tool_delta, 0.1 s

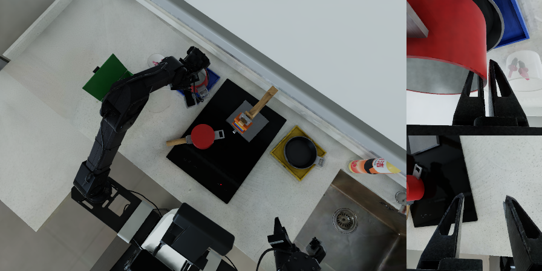R 231 697 -159, 15 76 63, 53 47 -70, 39. L -74 806 355, -5 92 39, -95 7 -30, 5. Camera 900, 0 99 17, 100 0 0

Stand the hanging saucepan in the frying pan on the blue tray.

R500500500500500500501 L492499503500499504495
